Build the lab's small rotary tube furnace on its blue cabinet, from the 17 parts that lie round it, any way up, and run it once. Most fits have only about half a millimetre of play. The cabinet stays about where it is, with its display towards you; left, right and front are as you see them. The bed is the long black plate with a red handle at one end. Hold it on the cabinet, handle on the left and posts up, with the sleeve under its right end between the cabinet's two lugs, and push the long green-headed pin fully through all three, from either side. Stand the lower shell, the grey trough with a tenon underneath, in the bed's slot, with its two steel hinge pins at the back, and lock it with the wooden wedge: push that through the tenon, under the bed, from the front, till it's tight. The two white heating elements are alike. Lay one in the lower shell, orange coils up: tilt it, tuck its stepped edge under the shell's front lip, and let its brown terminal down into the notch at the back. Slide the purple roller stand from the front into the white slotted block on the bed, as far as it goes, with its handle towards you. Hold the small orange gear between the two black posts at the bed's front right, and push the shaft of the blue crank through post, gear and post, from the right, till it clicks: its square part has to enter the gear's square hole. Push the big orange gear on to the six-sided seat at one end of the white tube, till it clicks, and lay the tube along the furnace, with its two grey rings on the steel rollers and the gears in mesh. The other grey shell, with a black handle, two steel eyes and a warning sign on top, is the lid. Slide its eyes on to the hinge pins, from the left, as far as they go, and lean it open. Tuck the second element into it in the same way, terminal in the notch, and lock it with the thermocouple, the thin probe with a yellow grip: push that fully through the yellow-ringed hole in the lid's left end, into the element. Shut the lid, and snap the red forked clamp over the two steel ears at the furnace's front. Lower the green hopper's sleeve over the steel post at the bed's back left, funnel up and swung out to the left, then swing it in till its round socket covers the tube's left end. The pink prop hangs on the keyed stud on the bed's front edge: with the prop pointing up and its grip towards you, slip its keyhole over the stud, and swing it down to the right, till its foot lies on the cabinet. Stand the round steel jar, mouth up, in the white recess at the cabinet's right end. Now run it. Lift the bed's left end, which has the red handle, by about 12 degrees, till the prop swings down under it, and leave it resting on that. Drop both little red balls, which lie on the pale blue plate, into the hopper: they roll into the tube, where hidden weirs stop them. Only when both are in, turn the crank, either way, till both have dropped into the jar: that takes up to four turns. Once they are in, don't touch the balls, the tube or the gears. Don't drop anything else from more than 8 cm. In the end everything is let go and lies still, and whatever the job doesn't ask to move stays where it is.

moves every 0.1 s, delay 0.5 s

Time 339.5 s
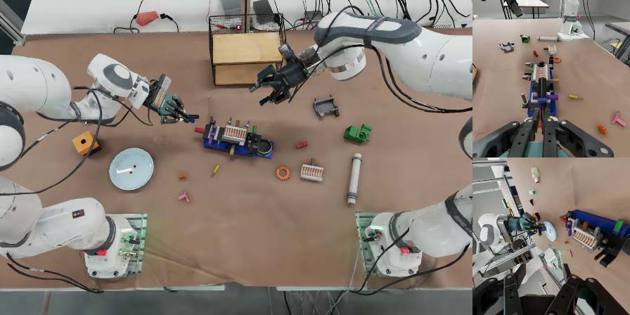C570 R513691372417547470554582479065e622600303 L453720369571566477474496404010e380596299

R501504499 L555477513497498489490
R501502499 L547482513497498490490
L548482514497499490490
L549482515497498490490
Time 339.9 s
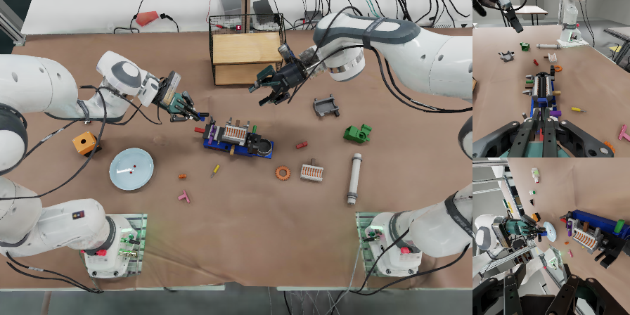C570 R512691372417547471554582480065e622601303 L463715368574563476472496404010e382596299

R501498500 L551482516497498490490
R501498500 L547484516498498491490
R501498500 L543486516498497491490
R501498499 L538488517498497492490
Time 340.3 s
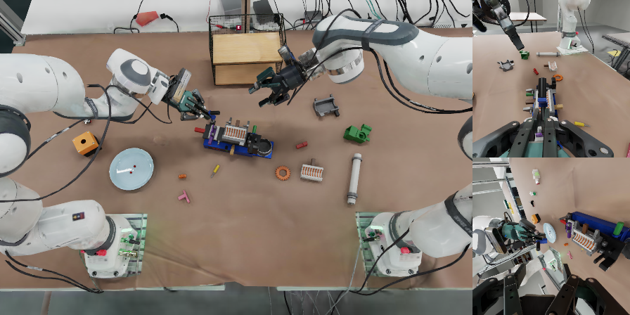C570 R512693372416547472553582481065e622601303 L474710367576560474470497405010e384596300

R501498499 L535490517498496492490
R500498499 L532490518498496493490
R500498499 L528491518498496493490
R500498499 L526492518498496493490
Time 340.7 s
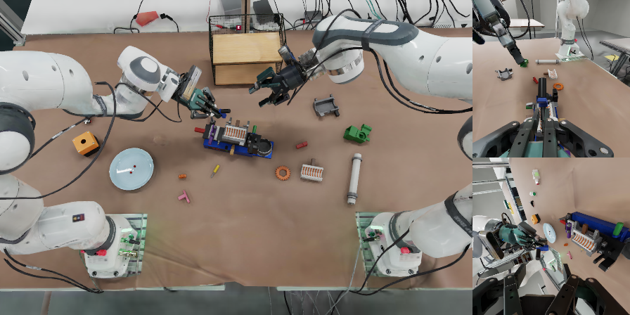C570 R512693372417548472553582481065e622601303 L484706366578556472468497405010e385598302

R501498499 L524493517499496493490
R501498499 L524493517499496494490
R501498499 L525493517499496494490
R501498499 L525493517499496494490
